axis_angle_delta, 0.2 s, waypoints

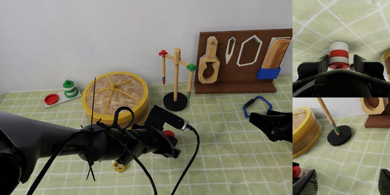R 329 -229 154, 78 50 -37, 38 -86 -35, 58. L 366 -7 35, 54 -45 -71, 64 77 0, 50. Camera 18 20 539, 71 4 -70, -1 -100 -7

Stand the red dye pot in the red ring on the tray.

right position: 0.0 0.0 0.0; gripper: 5.8
left position: -0.1 0.0 -0.1; rotation: -0.82 -0.07 0.56 0.1; gripper: 4.2
